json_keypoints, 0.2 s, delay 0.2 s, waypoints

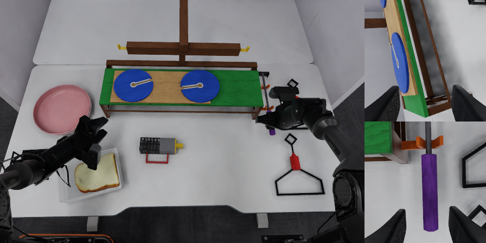R 385 -317 98, 29 0 -96, -2 -100 0, 42. L 357 236 132, 73 -53 -42, -34 25 -91, 47. Camera 13 6 849, 45 -2 -89, -1 -100 2
{"right": {"points": [349.2, -317.1, 213.0, 385.3, -286.7, 98.5, 383.9, -348.3, 98.3]}, "left": {"points": [268.4, 300.1, 183.1, 345.1, 244.6, 102.0, 368.0, 228.0, 162.9]}}

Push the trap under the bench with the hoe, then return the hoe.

{"right": {"points": [348.6, -319.2, 211.3, 383.7, -288.5, 96.5, 382.5, -350.8, 96.3]}, "left": {"points": [269.4, 302.4, 185.4, 346.6, 245.4, 106.0, 368.3, 229.3, 166.3]}}
